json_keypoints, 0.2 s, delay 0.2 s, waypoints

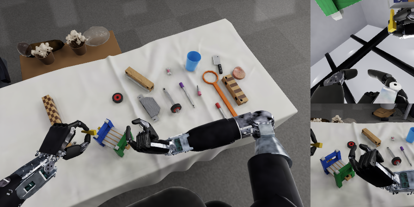R 351 -27 189, 81 39 43, -55 76 35, 18, tips 27 22 142, 16 62 140, 2 26 75, -14 30 76, -32 34 79. L 389 103 166, 28 -76 -58, 76 -20 62, 9, tips -15 32 138, -5 65 134, 6 33 70, 22 35 69, 39 39 69. Camera 125 -7 764, 41 -18 -89, -39 -92 1
{"right": {"points": [253.2, -73.8, 137.0, 361.4, -41.5, 182.0, 340.5, -12.6, 195.4], "thumb": [27.5, 22.1, 142.2], "index": [16.1, 62.4, 140.4], "middle": [1.8, 26.4, 74.6], "ring": [-14.4, 29.7, 76.1], "little": [-31.7, 33.5, 78.7]}, "left": {"points": [355.6, 193.9, 236.4, 400.1, 99.6, 175.3, 378.1, 105.4, 157.2], "thumb": [-15.1, 31.5, 137.8], "index": [-4.9, 65.0, 133.7], "middle": [5.7, 33.0, 69.5], "ring": [22.1, 34.6, 68.6], "little": [38.7, 38.8, 69.5]}}

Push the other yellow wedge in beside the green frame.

{"right": {"points": [263.5, -68.1, 127.4, 372.8, -37.8, 172.1, 348.8, -5.6, 188.1], "thumb": [27.4, 23.6, 141.7], "index": [16.0, 61.2, 140.0]}, "left": {"points": [336.3, 158.4, 211.9, 395.2, 62.4, 169.5, 380.2, 61.0, 156.4], "thumb": [-15.1, 31.3, 137.9]}}
